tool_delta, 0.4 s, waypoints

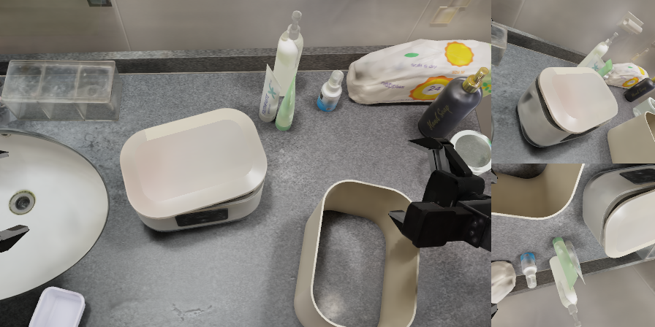R 259 625 253, -43 64 64, 12 -66 74, 106. L -295 614 218, 63 56 53, 18 56 -81, 102. Camera 854, 4 92 39, 100 -4 0

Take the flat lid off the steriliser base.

R561527557520512443454 L521495563477502557455
